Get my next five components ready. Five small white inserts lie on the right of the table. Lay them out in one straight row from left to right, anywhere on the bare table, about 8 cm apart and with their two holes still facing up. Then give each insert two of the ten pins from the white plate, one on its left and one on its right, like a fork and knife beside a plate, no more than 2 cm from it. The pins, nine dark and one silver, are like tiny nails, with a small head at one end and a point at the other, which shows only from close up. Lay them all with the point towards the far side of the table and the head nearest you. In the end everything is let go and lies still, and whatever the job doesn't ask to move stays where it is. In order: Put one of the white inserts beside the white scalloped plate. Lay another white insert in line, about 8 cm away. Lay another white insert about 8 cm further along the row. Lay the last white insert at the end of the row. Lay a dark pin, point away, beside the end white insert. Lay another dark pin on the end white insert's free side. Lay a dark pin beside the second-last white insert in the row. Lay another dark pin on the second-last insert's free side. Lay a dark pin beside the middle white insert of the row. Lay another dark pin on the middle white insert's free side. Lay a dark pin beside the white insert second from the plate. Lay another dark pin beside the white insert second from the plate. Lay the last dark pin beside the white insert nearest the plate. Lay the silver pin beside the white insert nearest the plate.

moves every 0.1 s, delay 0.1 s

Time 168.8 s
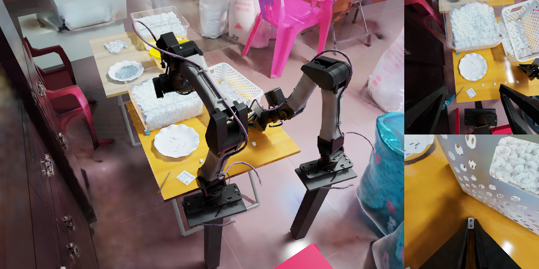C546 R549745500429565527537501593009 L478670463484588545595501531090

R496488504503499502500
R495479507505499503500
R493470509507499504500
R493467510507499504500
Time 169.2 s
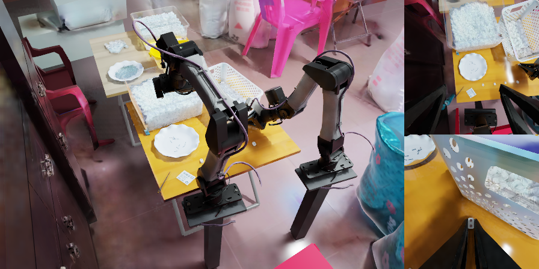C546 R548741501428562530537499593009 L478670463484588545595501531090

R497481504503499501500
R501496498498500498500
R504507494495500496500
R504511492494499495500
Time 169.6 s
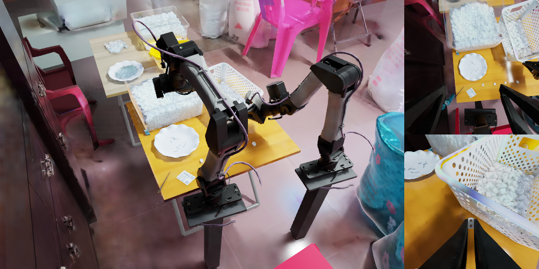C546 R547734503426558532537496593009 L478670463484588545595501531090

R503510492494499496500
R502509492494499496500
R501507493495499497500
R501505495496499498500
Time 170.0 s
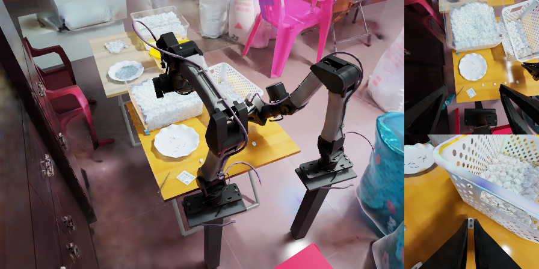C546 R548737501428562530537499593009 L478670463484588545595501531090

R499502497497499499500
R499501498
R499501498
R498500498
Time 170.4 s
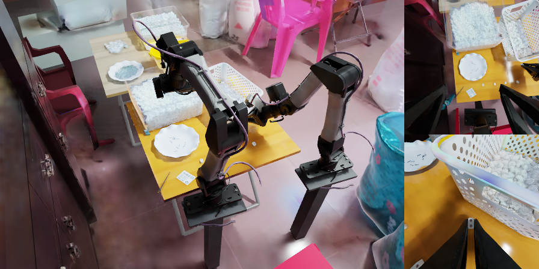C546 R548738501428564529537500593009 L478670463484588545595501531090

R498500499
hold
hold
hold
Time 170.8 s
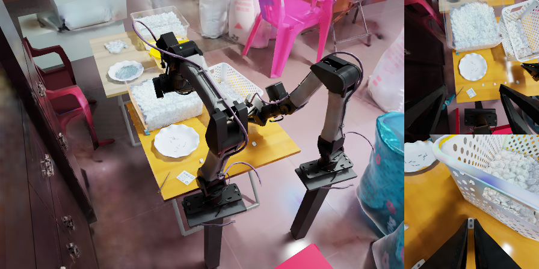C546 R548738500428564528536501593009 L478670463484588545595501531090

hold
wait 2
R502496499499506496500
R504492497497512492500
R510488495496517489500
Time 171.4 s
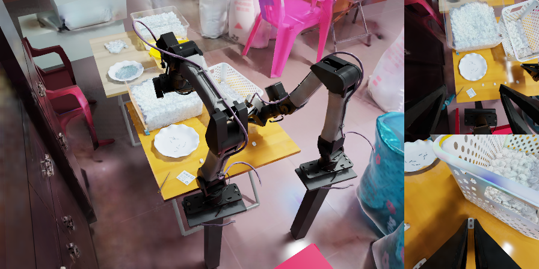C546 R548738499429565527537502593009 L478670463484588545595501531090

R517487496495521487500
R528494493493524485500
R535501488491525484500
R540505484490525484500
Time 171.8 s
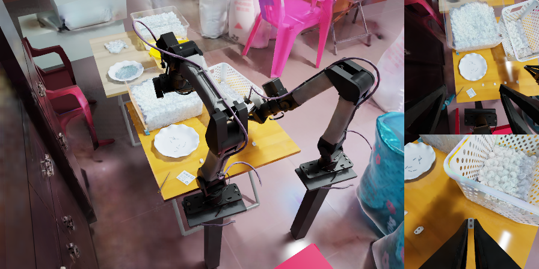C546 R549731496440572534550501586009 L478670463484588545595501531090

R543507481490525484500
R544510480489525484500
R545512479489525484500
R545515479488525484500
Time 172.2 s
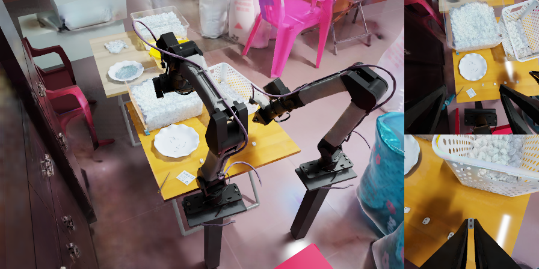C546 R558730490455581537566503575009 L478670463484588545595501531090

R543515480488525485500
R539515483488525486500
R536514485489525487500
R529514489490524488500
